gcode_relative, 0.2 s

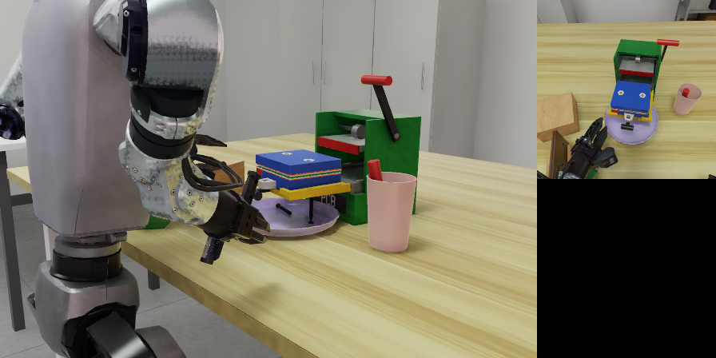R 126 -175 74, 83 23 -50, -48 -14 -87, 8. L 244 99 121, 94 -31 -15, 22 18 96, 34. Camera -265 -676 291, 61 76 -22, 78 -62 0

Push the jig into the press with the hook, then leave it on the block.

T2 G91 G1 X-20.3 Y5.8 Z-0.8 A-5.8 B4.9 C1.8 S34.9
